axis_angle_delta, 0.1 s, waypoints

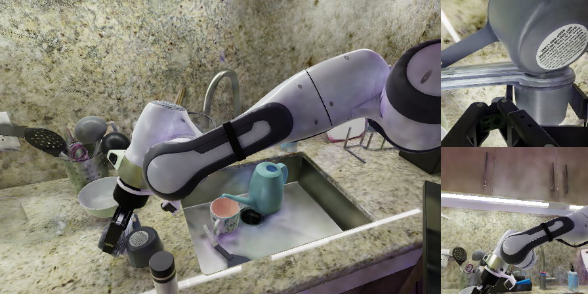R 813 203 77, 24 42 -88, -57 79 22, 62. Camera 377 427 592, 45 -72 -53, -84 -54 0

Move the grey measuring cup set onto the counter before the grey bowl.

position: 0.0 -0.2 -2.0; rotation: -0.51 -0.75 -0.41 0.6; gripper: 2.1
